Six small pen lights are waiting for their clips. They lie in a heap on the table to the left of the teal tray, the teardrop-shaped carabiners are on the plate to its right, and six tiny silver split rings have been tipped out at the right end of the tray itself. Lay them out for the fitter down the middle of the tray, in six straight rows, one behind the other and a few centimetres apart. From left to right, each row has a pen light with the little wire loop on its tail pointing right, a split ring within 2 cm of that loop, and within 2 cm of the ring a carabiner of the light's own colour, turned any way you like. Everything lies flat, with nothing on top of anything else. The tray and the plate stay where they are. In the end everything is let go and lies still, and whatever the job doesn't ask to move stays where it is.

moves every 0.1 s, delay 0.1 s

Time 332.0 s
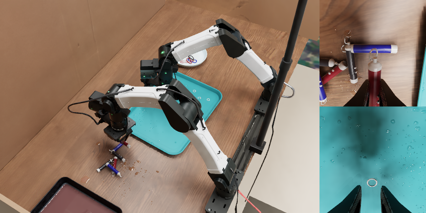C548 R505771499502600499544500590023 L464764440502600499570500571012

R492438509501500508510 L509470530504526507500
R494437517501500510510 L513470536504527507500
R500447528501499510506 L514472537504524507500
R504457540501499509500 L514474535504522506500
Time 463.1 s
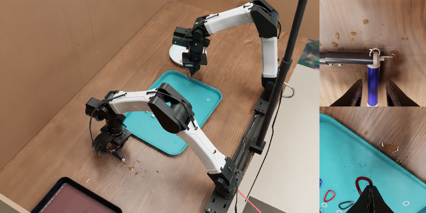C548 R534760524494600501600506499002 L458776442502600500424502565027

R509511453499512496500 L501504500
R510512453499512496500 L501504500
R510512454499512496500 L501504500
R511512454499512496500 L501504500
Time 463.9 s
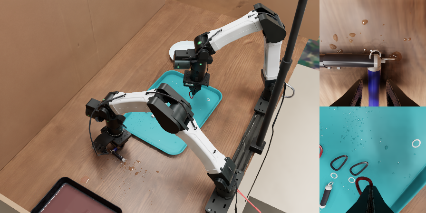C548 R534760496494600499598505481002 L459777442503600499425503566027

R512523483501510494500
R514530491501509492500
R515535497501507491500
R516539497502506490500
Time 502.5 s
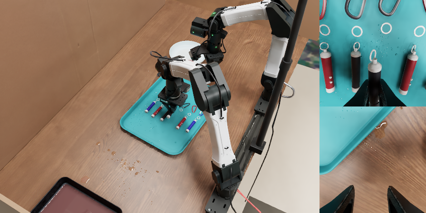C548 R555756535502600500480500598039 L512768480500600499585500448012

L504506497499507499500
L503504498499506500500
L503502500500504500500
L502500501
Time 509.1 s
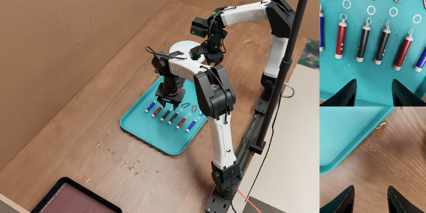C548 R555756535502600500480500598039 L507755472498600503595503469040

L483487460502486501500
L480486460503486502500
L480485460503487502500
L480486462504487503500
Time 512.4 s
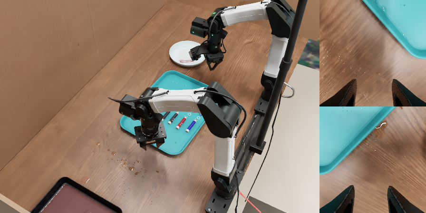C548 R555756535502600500480500598039 L491757427502600499598498520040

hold
hold
hold
hold
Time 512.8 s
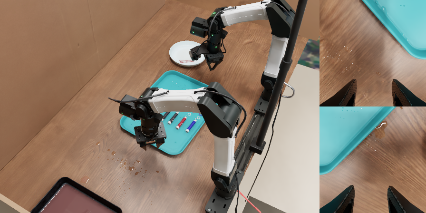C548 R555756535502600500480500598039 L491757428502600499598498520040

hold
hold
hold
hold
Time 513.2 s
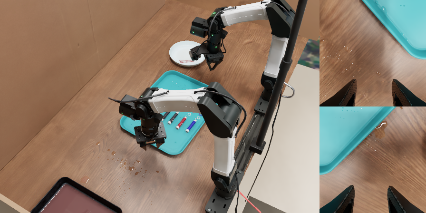C548 R555756535502600500480500598039 L491757428502600499598498520040

hold
hold
hold
hold
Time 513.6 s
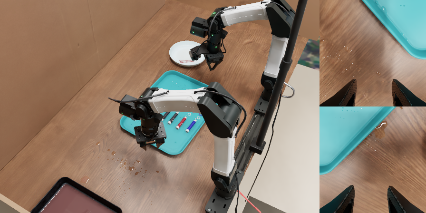C548 R555756535502600500480500598039 L491757428502600499598498520040

done
